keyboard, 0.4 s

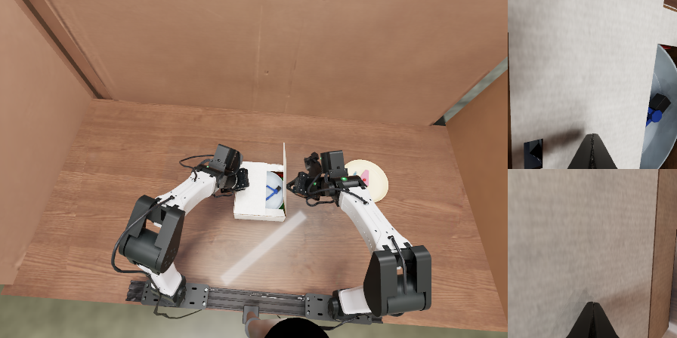R 134 782 320, -61 74 29, 76 64 -5, 0. L -7 845 355, 53 82 22, 84 -55 1, 0. Camera 932, 2 90 44, 100 -2 0

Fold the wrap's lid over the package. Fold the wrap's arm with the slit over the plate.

L> a51 f3 w4 k1 l5
